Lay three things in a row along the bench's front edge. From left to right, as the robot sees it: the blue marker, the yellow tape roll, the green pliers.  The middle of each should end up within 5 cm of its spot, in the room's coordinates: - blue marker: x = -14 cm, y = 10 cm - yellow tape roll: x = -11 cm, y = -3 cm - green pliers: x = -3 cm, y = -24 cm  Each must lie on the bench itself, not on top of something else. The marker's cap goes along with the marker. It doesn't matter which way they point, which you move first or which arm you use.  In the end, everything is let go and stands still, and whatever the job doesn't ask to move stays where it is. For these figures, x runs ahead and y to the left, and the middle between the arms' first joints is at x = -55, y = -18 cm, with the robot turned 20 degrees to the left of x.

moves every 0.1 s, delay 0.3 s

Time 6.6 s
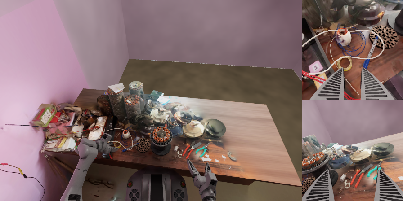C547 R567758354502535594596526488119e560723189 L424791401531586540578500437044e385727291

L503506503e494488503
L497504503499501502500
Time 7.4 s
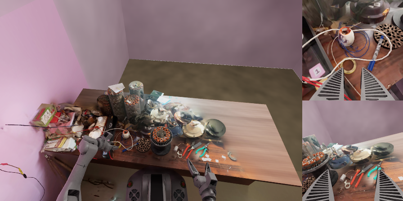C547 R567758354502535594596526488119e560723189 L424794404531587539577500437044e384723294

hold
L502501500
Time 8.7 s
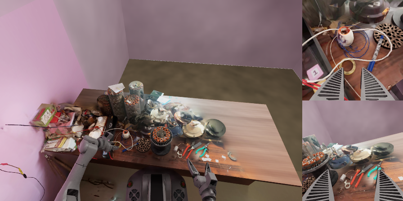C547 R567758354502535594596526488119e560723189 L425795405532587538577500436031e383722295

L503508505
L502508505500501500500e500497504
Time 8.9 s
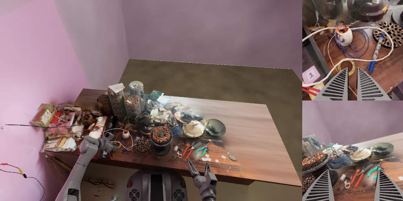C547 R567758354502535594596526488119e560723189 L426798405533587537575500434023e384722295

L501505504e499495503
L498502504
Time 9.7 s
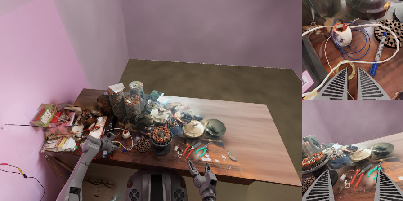C547 R567758354502535594596526488119e560723189 L428803407533587537575499433023e385722297

hold
hold
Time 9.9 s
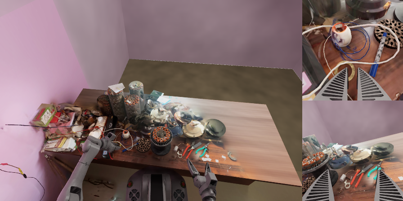C547 R567758354502535594596526488119e560723189 L429803407534587537575499433023e385723298

hold
hold
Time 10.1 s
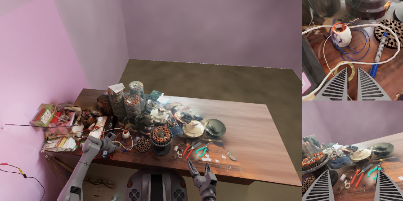C547 R567758354502535594596526488119e560723189 L429803408534587537575499433023e385723298

hold
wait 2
L500500500500500500477
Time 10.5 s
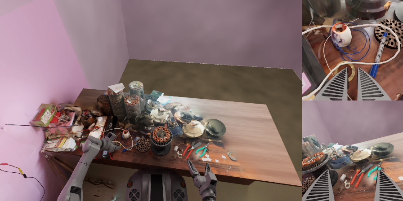C547 R567758354502535594596526488119e560723189 L428803408533587537575500433023e385723298

L500500500500500500477
L500500500500500500492
L500500500500500500493
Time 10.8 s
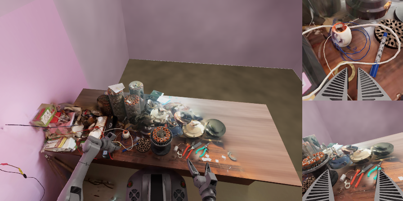C547 R567758354502535594596526488119e560723189 L428803408533587537575500433009e385723298

L500500500500500500493
L500496491500501500493
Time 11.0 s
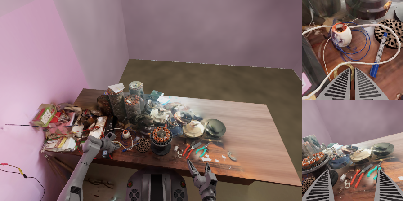C547 R567758354502535594596526488119e560723189 L428803408533587537575500433008e385723298

L499492481500503500493
L504488472499505499493
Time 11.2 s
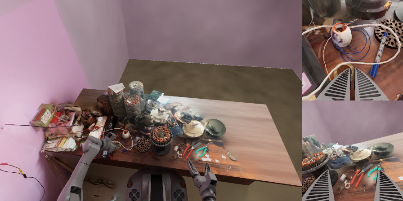C547 R567758354502535594596526488119e560723189 L428803408533587537575500433008e385723297

L510487467499507500493
L510488470499507500493
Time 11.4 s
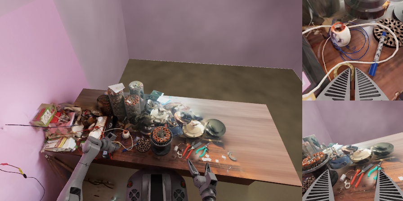C547 R567758354502535594596526488119e560723189 L428802405534587537573500432008e384722295

L517490473499508500493
L525490476499509500493e492487493
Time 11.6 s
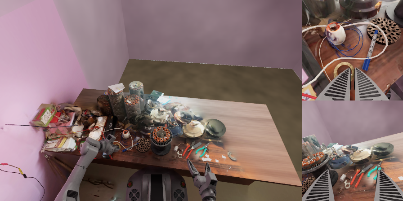C547 R567758354502535594596526488119e560723189 L430799399536587535570500428008e382721291

L529489476500510499493e493486495
L515495485500506500493
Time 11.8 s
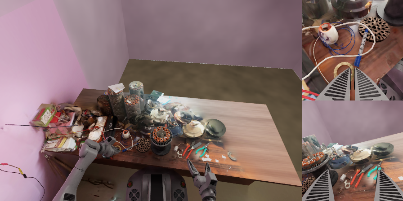C547 R567758354502535594596526488119e560723189 L433798393537587532566500425008e380719289

L519497488500506500493
L529495488500508500493
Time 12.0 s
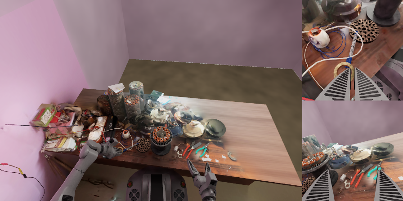C547 R567758354502535594596526488119e560723189 L438795389540587530560500420008e379717288

L536495484499510500493
L522495491500506500493
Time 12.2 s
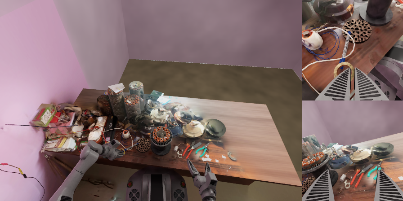C547 R567758354502535594596526488119e560723189 L441795387540587529558500418008e378716288

L521496494500505500493
L529499491500507500493e501494512
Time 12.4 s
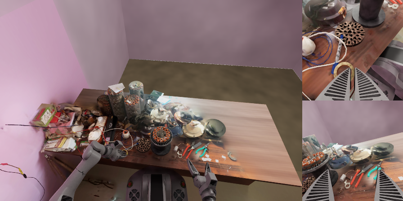C547 R567758354502535594596526488119e560723189 L449794383543587525551499414008e379716289

L536497490500509499493e502494514
L521495495501505500493
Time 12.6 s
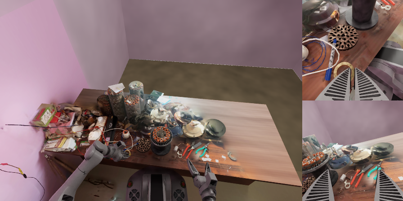C547 R567758354502535594596526488119e560723189 L452794382543587524549500413008e379716291

L524496496501505500493
L532500492499507500493
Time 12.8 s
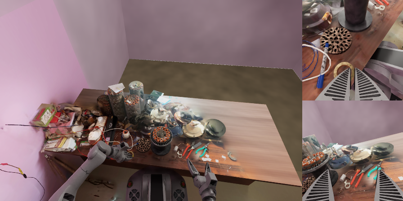C547 R567758354502535594596526488119e560723189 L459795379545587521543499410008e380715293

L536498493500508499493
L523496498501505499493
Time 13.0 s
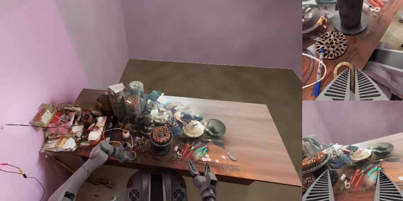C547 R567758354502535594596526488119e560723189 L463794378545587520540500408008e381715295

L524499496500505500493
L532501494500506500493e510500520
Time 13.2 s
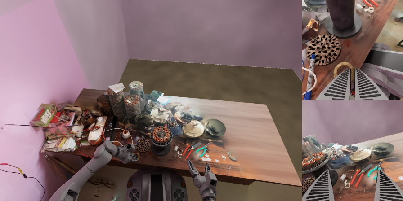C547 R567758354502535594596526488119e560723189 L470794377547587517535499406008e382716298

L537499495500507500493
L523497498500504500493
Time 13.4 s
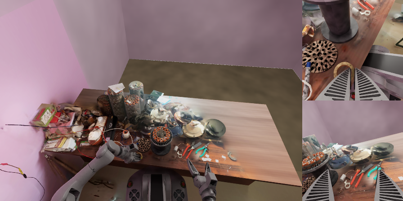C547 R567758354502535594596526488119e560723189 L474795376547587515532500405008e384717301

L523499500500504499493
L529505496500505500493
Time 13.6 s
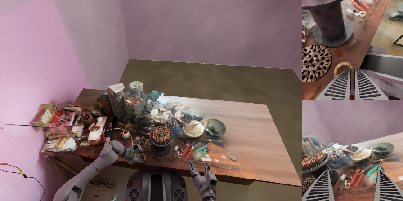C547 R567758354502535594596526488119e560723189 L482796374548587513527499404008e386717305

L535504495500506500493
L523500498500504500493
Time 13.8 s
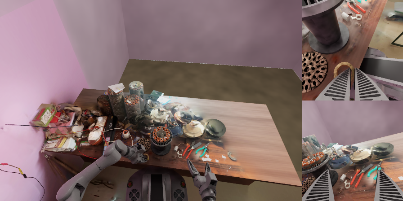C547 R567758354502535594596526488119e560723189 L486796374548587512525499403008e389718308

L518502499500503500493
L518506497500503500493
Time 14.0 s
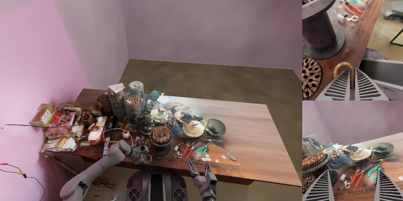C547 R567758354502535594596526488119e560723189 L493797372549587509520499402008e392719311

L518506496
L514505498500502500493
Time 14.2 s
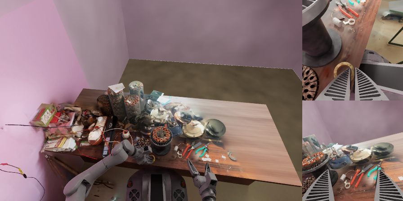C547 R567758354502535594596526488119e560723189 L496798372549587509518500402008e394720313

L511505498
L508503499500502500493
